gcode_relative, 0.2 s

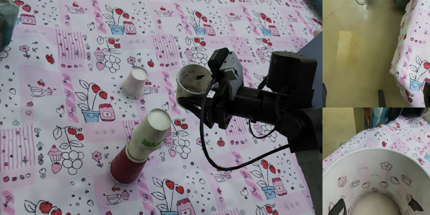R 286 -208 361, 76 38 -53, 51 -85 13, 62. L 269 277 322, 46 1 -89, 3 -100 0, 98. Camera 76 199 846, 32 -53 -79, -50 -80 33

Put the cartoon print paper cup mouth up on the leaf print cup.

T1 G91 G1 X0.0 Y15.4 Z0.9 A2.2 B-3.0 C2.7 S60.7
